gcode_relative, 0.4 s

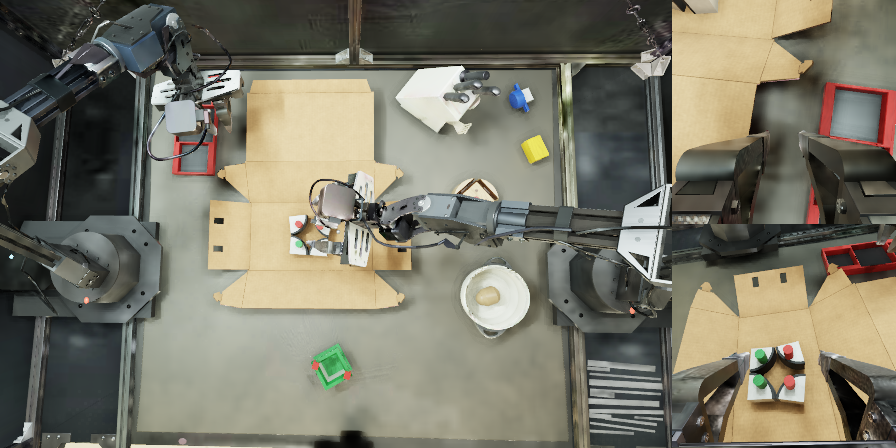R 83 65 103, 1 81 -59, 99 -9 -10, 64. L 260 244 86, -42 -13 -90, -14 99 -8, 21. Camera 4 4 860, 10 3 -99, 2 -100 -3

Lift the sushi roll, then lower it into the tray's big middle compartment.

T1 G91 G1 X-2.9 Y1.8 Z-8.1 A-3.3 B1.6 C-9.3 S64.6
T2 G91 G1 X23.1 Y20.8 Z-23.1 A2.9 B-2.2 C-6.5 S22.1
